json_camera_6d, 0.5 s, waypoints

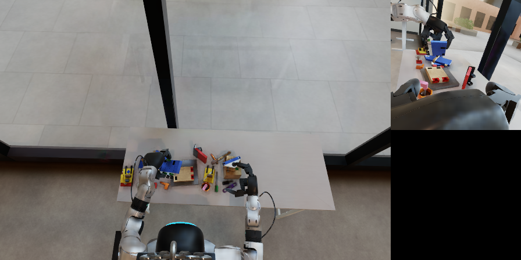R 156 192 989, -90 -34 28, 41 -89 21, 100, tips -25 25 128, -31 139 123, -51 43 53. L -126 160 1036, 47 41 78, 26 -91 32, 66, tips 22 40 128, 21 113 127, 47 33 51. Camera 1110, 2 -45 -89
{"right": {"position": [0.156, 0.192, 0.989], "rotation": [-0.176, -0.297, -0.938, 0.405, -0.891, 0.206], "gripper": 0.100, "thumb": [-0.025, 0.025, 0.128], "index": [-0.031, 0.139, 0.123], "middle": [-0.051, 0.043, 0.053]}, "left": {"position": [-0.126, 0.160, 1.036], "rotation": [-0.842, -0.050, 0.537, 0.257, -0.913, 0.318], "gripper": 0.066, "thumb": [0.022, 0.040, 0.128], "index": [0.021, 0.113, 0.127], "middle": [0.047, 0.033, 0.051]}}

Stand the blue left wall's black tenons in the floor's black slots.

{"right": {"position": [0.156, 0.192, 0.988], "rotation": [-0.176, -0.297, -0.938, 0.406, -0.891, 0.206], "gripper": 0.100, "thumb": [-0.025, 0.025, 0.128], "index": [-0.031, 0.139, 0.123], "middle": [-0.051, 0.043, 0.053]}, "left": {"position": [-0.129, 0.163, 1.029], "rotation": [-0.630, 0.225, 0.743, 0.093, -0.928, 0.360], "gripper": 0.023, "thumb": [0.022, 0.040, 0.128], "index": [0.021, 0.114, 0.127], "middle": [0.047, 0.033, 0.051]}}
